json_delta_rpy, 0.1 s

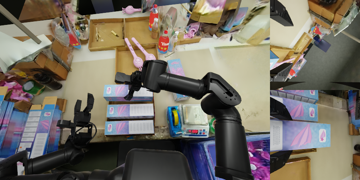R 437 149 166, -3 47 -88, 100 3 -1, 85. L 386 385 245, 98 15 -12, 20 -81 55, 108. Camera 162 18 909, 36 9 -93, 4 -100 -8

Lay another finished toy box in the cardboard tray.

{"right": {"position": {"x": -1.2, "y": 0.0, "z": -3.2}, "rotation": {"roll": -0.6, "pitch": -0.1, "yaw": 0.3}, "grip": 0.60}, "left": {"position": {"x": 0.2, "y": 0.9, "z": -0.2}}}
